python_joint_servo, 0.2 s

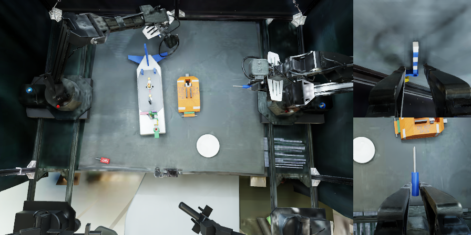R joints 0 -50 41 0 70 1, -3 -263 256, -1 48 -88, 100 0 -1, 10. L joints 34 41 -13 26 67 70, 356 108 18, 31 25 -92, -67 74 -2, 26. Camera -248 -16 963, 18 0 -98, 3 -100 0
right.servo_j([-0.001, -0.879, 0.714, 0.005, 1.217, 0.022])
right.gripper.move(0.010)
left.servo_j([0.589, 0.711, -0.230, 0.453, 1.165, 1.222])
left.gripper.move(0.026)

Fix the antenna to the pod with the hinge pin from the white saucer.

right.gripper.move(0.000)
left.servo_j([0.589, 0.711, -0.230, 0.453, 1.165, 1.220])
